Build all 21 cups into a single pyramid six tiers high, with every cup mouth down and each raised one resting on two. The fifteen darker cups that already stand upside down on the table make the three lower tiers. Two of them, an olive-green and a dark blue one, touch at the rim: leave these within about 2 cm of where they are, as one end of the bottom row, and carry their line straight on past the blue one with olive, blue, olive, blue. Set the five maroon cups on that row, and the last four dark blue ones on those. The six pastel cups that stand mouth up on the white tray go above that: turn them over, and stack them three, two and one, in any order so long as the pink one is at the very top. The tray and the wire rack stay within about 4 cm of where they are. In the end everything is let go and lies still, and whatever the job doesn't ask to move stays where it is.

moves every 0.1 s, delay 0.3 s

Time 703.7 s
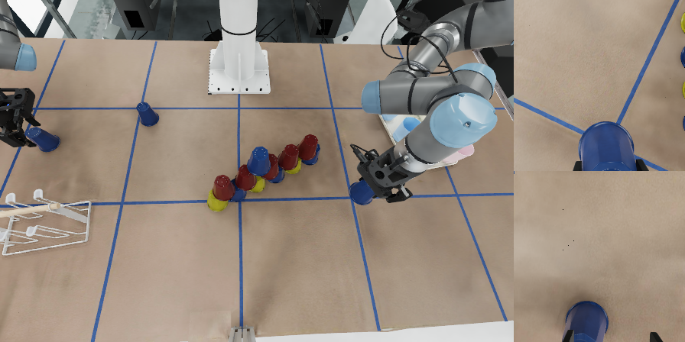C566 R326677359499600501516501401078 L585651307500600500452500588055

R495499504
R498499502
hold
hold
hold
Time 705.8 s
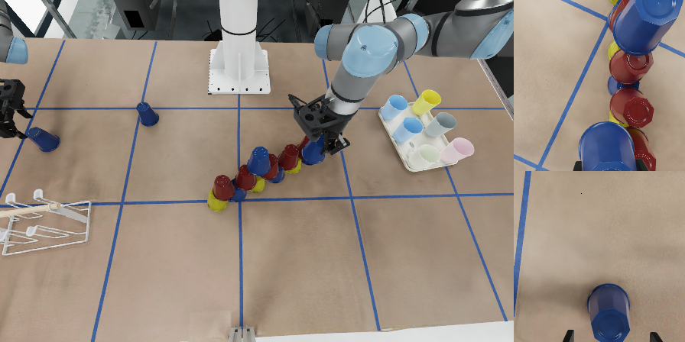C566 R319676365500600500515500401078 L547644342500600500452500588055

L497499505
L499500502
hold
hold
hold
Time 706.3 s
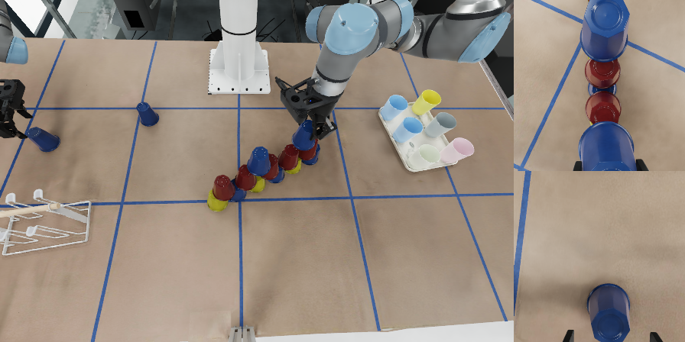C566 R319676365500600500515500401078 L544643347500600500452500588055

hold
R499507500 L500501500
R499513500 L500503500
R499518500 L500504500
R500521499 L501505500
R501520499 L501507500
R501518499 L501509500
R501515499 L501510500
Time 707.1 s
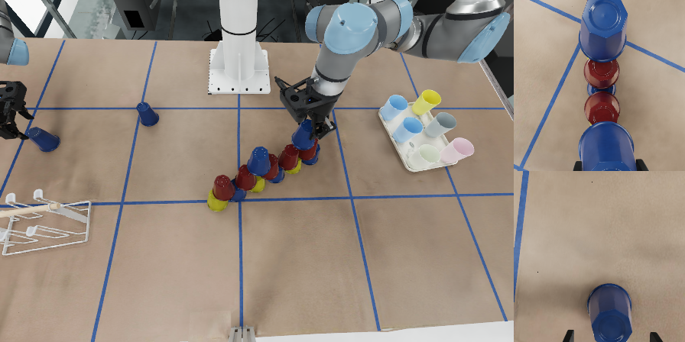C566 R318679365500600501515501401078 L543643347500600500452500588055

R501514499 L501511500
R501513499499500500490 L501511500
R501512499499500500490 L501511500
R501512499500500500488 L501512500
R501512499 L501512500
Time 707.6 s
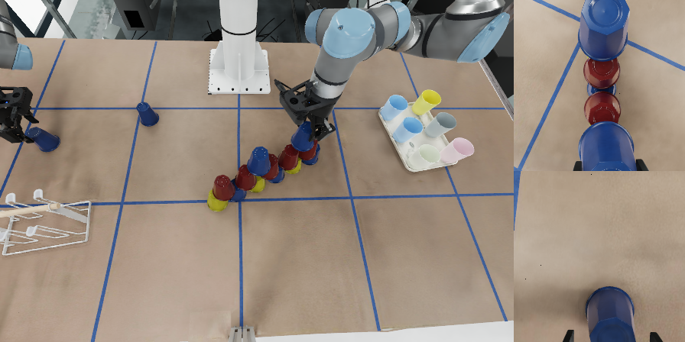C566 R318684365500600500514501401078 L543646347500600500452500588055

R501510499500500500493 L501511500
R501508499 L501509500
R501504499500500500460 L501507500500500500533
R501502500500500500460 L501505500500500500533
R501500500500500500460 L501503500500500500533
